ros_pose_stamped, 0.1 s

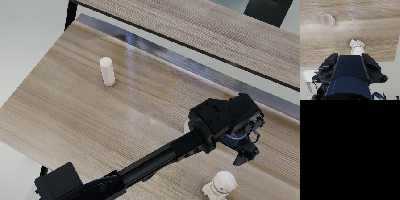R 259 -149 211, 1 -1 -100, -9 -100 0, 55. Camera -2 -134 810, 42 22 -88, 46 -89 0
pose: {position: {x: 0.2592, y: -0.1491, z: 0.2114}, orientation: {x: 0.999, y: -0.044, z: 0.006, w: 0.003}}
gripper: {position: 0.0549}

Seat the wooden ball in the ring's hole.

pose: {position: {x: 0.2642, y: -0.1362, z: 0.2142}, orientation: {x: 1.000, y: -0.023, z: 0.000, w: 0.001}}
gripper: {position: 0.0560}
